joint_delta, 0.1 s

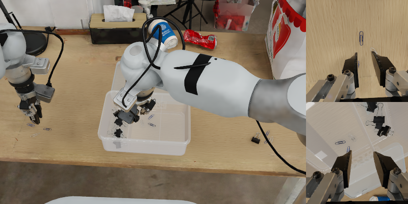R joints 44 79 -80 74 4 -3 -64, 624 43 123, 38 8 -92, 44 86 26, 34. L joints -48 -62 117 -49 -49 0 70, 626 358 56, 0 0 -100, -100 3 0, 20. Camera 8 -15 865, 66 1 -75, 4 -100 1

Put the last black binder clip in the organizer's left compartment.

R505456495525493526494501 L498500498499500500498499
